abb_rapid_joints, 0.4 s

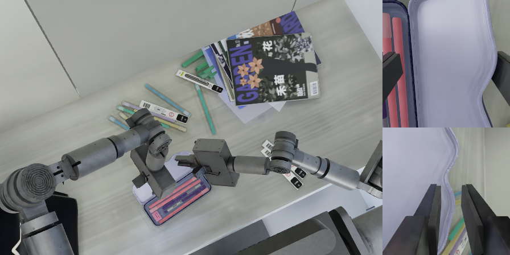R joints 119 -78 -134 -102 36 51 -72, 396 39 93, 51 73 -45, 57 11 82, 14. L joints -13 91 36 -85 72 -68 3, 378 149 73, -3 20 -98, 98 19 0, 56. Camera 55 158 1535, 28 -12 -95, -40 -91 0
T_ROB_R: MoveAbsJ [119.5,-77.9,-134.2,-102.2,36.3,51.0,-71.6], vmax, fine, tool0;
T_ROB_R: g_MoveTo 13.8;
T_ROB_L: MoveAbsJ [-12.7,90.8,36.0,-85.0,72.0,-67.9,3.1], vmax, fine, tool0;
T_ROB_L: g_MoveTo 56.3;

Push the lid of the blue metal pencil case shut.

T_ROB_R: MoveAbsJ [126.7,-85.0,-127.5,-102.2,35.9,73.7,-65.2], vmax, fine, tool0;
T_ROB_R: g_MoveTo 14.4;
T_ROB_L: MoveAbsJ [-13.0,90.8,35.8,-85.6,71.9,-68.1,2.6], vmax, fine, tool0;
T_ROB_L: g_MoveTo 51.9;
